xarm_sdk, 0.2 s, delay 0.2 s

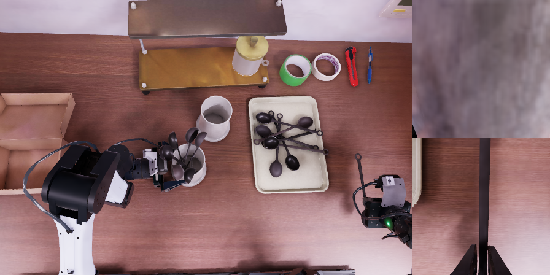R 212 -481 73, 44 1 -90, 1 -100 0, 11. L 313 16 51, 8 -100 -5, -100 -8 0, 84. Camera 150 2 864, 29 -5 -96, -1 -100 5
right.set_servo_cartesian([211.8, -481.0, 72.9, -179.8, -26.3, 0.4])
right.set_gripper_position(101)
left.set_servo_cartesian([313.4, 16.4, 50.8, -176.2, -87.4, -89.1])
left.set_gripper_position(761)

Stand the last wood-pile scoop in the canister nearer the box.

right.set_servo_cartesian([212.9, -483.1, 76.2, -180.0, -26.6, 0.6])
right.set_gripper_position(0)
left.set_servo_cartesian([315.2, 17.4, 51.9, -185.3, -87.0, -79.6])
left.set_gripper_position(635)
